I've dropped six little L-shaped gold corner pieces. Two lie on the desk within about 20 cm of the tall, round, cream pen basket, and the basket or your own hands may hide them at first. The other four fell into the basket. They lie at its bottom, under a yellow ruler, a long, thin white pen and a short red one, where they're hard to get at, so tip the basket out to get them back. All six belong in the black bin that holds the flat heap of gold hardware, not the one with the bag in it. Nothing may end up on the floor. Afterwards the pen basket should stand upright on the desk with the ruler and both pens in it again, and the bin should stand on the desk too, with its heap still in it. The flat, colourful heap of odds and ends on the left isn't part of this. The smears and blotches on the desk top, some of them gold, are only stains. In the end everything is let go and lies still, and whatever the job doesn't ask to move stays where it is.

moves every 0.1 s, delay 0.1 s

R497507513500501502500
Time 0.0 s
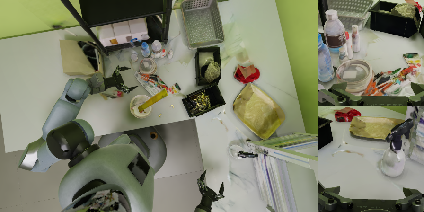C586 R573732174548558566581501441103e460684081 L470730302574560530539497408104e369695200

R494514526499501505500
R491514535500501505500e522515499
R495507525e519505495
R491509525500500504500
R491512528498501506500
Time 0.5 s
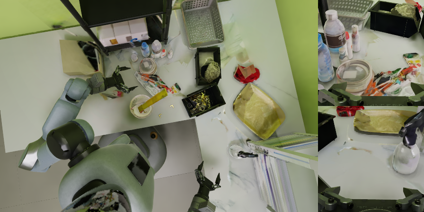C586 R570740185545563563578506438103e468688081 L470730302574560530539497408104e369695200

R489511535499501506500e539510493
R494505525500501503500e537497485
R489508523498500504480
R487509529498502506480
R483509534497501506485e569501495
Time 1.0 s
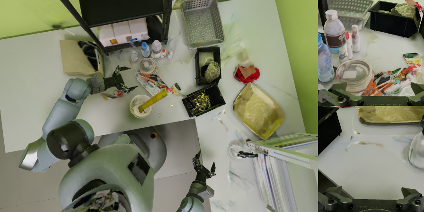C586 R565745198541569560575512434087e486691079 L470730302574560530539497408104e369695200

R489505523498500503495e548500499
R487503524498500504479
R483505528497502506480
R481503534497502506486e548520525
R488501524499501504500e536510518
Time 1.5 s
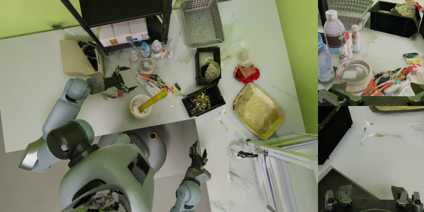C586 R557749212535576554570516431064e509697084 L470730302574560530539497408104e369695200

R488499523498501503479
R483501524496503505479
R477498533498502507485e524529543
R487499523498501504500e524514528
R487498521498502503479
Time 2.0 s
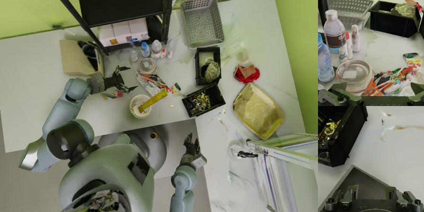C586 R549749222531581549567519428044e520706098 L470730302574560530539497408104e369695200

R481498525497503505480
R474496531497503507486e508526553
R485497521498502504500e520509535
R486497521497502503500
R480498523495503505500
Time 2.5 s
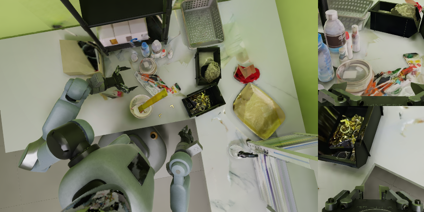C586 R538748234525587542560521423024e533710120 L470730302574560530539497408104e369695200

R481495528495503504500
R497496516496502499500e579441549
R494497518496502500500e549452554
R482501522494503504500
R481497531495503503500
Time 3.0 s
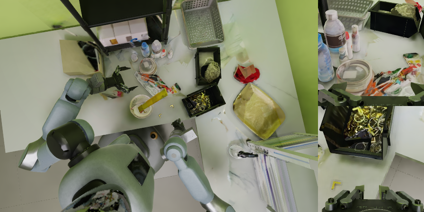C586 R528747246519592534554519418024e566689146 L470730302574560530539497408104e369695200

R489499520497503501500e514471547
R491504520496503501500e506478543
R486509522494504503500
R485508526494504503500
R490508519495504502500e496486537
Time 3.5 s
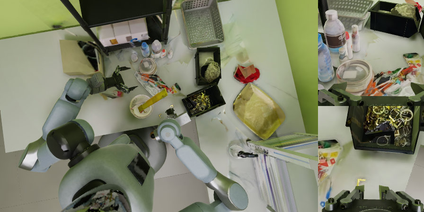C586 R519749257515596525548515413024e570679169 L470730302574560530539497408104e369695200

R497503512497503501500e501481524
R500506507
R501510506499501500500
R499512505e500488513
R499510505e502481514
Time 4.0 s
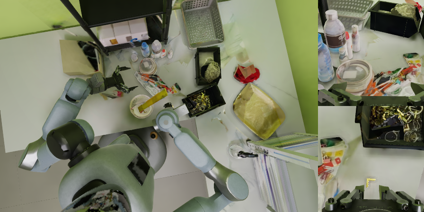C586 R517753261514597521545513412024e569674178 L470730302574560530539497408104e369695200

R503506505499501499500
R501506504
R499506503e500488510
R499507502e501486510
R502504504
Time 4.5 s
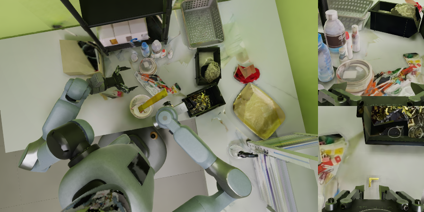C586 R517756262514597520544512411024e570670182 L470730302574560530539497408104e369695200

R501503502
hold
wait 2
R499503501
R498505501
R498507500
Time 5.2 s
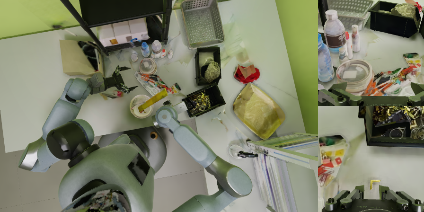C586 R517758263515597520544512411024e570668184 L470730302574560530539497408104e369695200

R499505500
R500505500e500495505
R500505501e500494505
R501504501
R501505500
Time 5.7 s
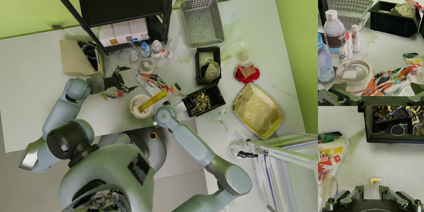C586 R517760263515597520544512411024e569668185 L470730302574560530539497408104e369695200

R500505500
R500506500
R500500500
R500500500
hold
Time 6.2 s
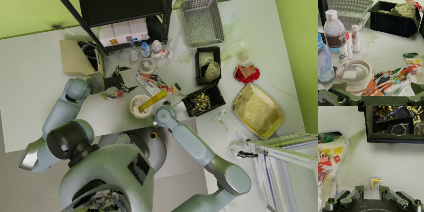C586 R517761264515597520544512411024e569668185 L470730302574560530539497408104e369695200

hold
R500502500
R500503500
R500503499500500500475
R500503499500500500475
R500502499500500500485
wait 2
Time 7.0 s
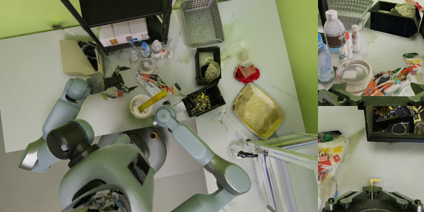C586 R517762263515597520544512411003e569668185 L470730302574560530539497408104e369695200

hold
R501488500
R500475500
R500479501
R499492500
R500499498
R500499498
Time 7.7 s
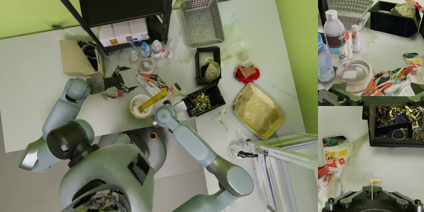C586 R517756264515597520544512411003e570664185 L470730302574560530539497408104e369695200

R500499498
R500500498
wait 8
R513492501498492498497
R526484502495485496497
R536480505495484494497
R537483505496484494497
R538486504496484494497
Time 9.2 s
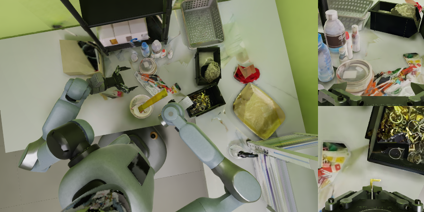C586 R528749263516597517565502424003e573657184 L470730302574560530539497408104e369695200

R538488504495484494497
R524493504497491496497
R525495504498491496497
R530496502496486495497
R535497503496484494497
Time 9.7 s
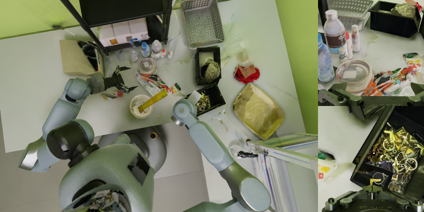C586 R543746264521597514582490443003e575649182 L470730302574560530539497408104e369695200

R529502504496484495497
R517503502497491497497
R510508502498495497497e498489507
R505513502498493497497e497490510
R505513501498493498497
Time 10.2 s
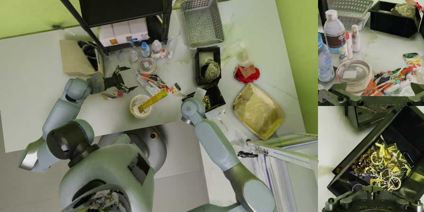C586 R551748264524596513590483459003e576644181 L470730302574560530539497408104e369695200

R503510502500497499497
R501509502
R499510501e497495507
R500508502e497493508
R502505502
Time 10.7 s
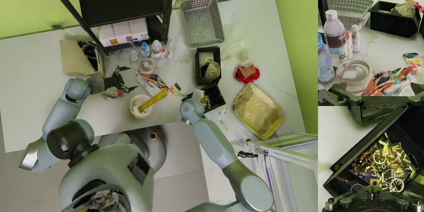C586 R551754264525596513591482464003e575644184 L470730302574560530539497408104e369695200

R501506502
R499507502
R499505502
R500502502500500500515e498495505
R500500503500500500515e498494505
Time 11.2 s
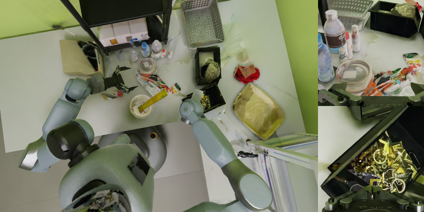C586 R552757263525596513591481463005e574643185 L470730302574560530539497408104e369695200

R500499503500500500512
R500499502
R500500502
R500500502
R500500502
R500500502
R500500502
hold
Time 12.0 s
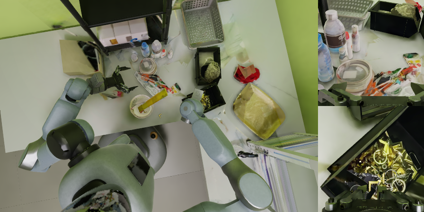C586 R552756264525596513591481463016e574642185 L470730302574560530539497408104e369695200

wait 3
R499483500501498500500
R498467500501497500500
R491470497503491501500
R483483494505485502500
R472496485504483504500
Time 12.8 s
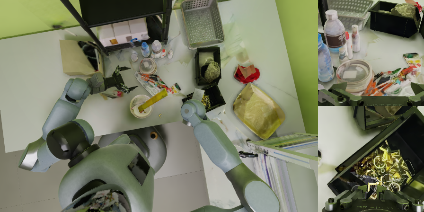C586 R550747264523596518594483472016e576636182 L470730302574560530539497408104e369695200

R466500483503483504500e504486487
R477502487501490503500e499481498
R479501487501491502500
R472502486503489502500
R471504483502490503500
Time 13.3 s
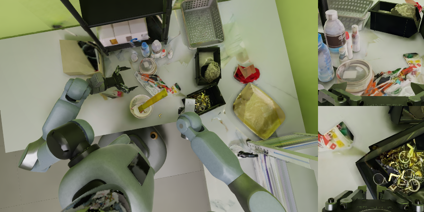C586 R538747259513595528599488494016e577631177 L470730302574560530539497408104e369695200

R471504483501489503506e498487501
R469503483502488503506e497483503
R472501483502489502500
R470502482501488503500
R468502482502487503500e499493500
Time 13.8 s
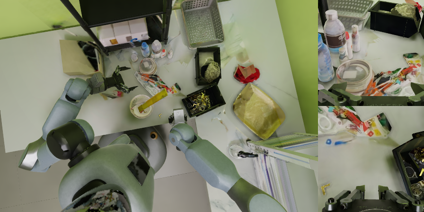C586 R522748251501594533599493516022e577628176 L470730302574560530539497408104e369695200

R474502484501490503500e497489504
R475502485502488503500
R474502487503486503500
R480503487501491503500
R484507493502491503500
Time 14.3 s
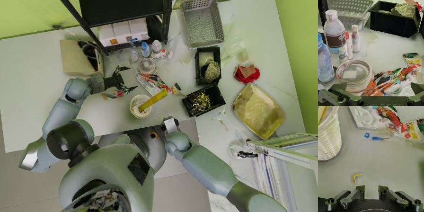C586 R510750245490593536593497536022e577626176 L470730302574560530539497408104e369695200

R485510497503488503500e497498507
R489510495501491503500e497496508
R497508501501496500500
R499509504
R497509504500499500500
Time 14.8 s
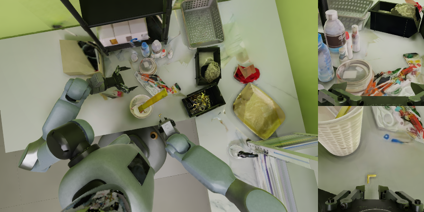C586 R505754244482591537588498547022e576627178 L470730302574560530539497408104e369695200

R499508503
R499507503
R498506502
R498506502500499501500
R498506502
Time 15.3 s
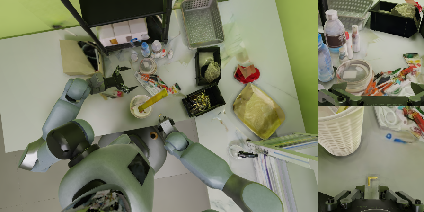C586 R504758245481591536587499549022e575629181 L470730302574560530539497408104e369695200

R500504502
Re502506497
Re502505497
hold
hold
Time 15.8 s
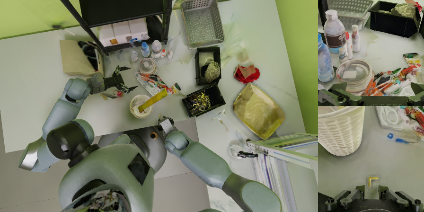C586 R504759246481591536587499549022e576632181 L470730302574560530539497408104e369695200

hold
R497504502
R494508502
R495509501
R498508501
R500505501501500500477e501508498
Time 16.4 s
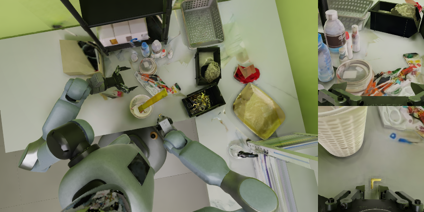C586 R503762246481591536587499549022e575634182 L470730302574560530539497408104e369695200

R500502500500500500477e502506497
R501502499500501500486
hold
hold
hold
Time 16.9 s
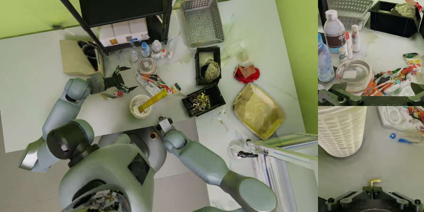C586 R502762247480591537587499549003e576635181 L470730302574560530539497408104e369695200

R501488498
R501476498
R499480500
R498493500
R498500498
R499500498
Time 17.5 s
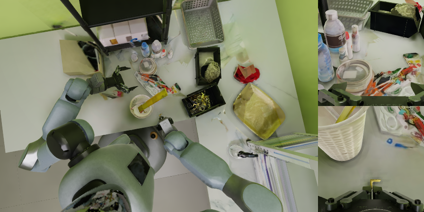C586 R503756247481591537588499548003e576631179 L470730302574560530539497408104e369695200

hold
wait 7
R512496508
R524492516499501500497
R533490522501502498497
R534490519501503499497
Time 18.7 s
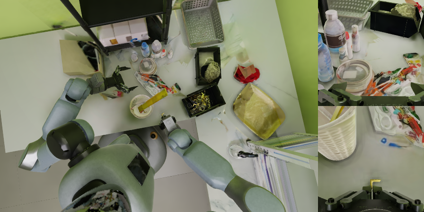C586 R509754250481591536588500548003e577628177 L470730302574560530539497408104e369695200

R535491515
R536492514501502499497
R536492513501503498497e498483495
R536491513e497482497
R534490514500502499497
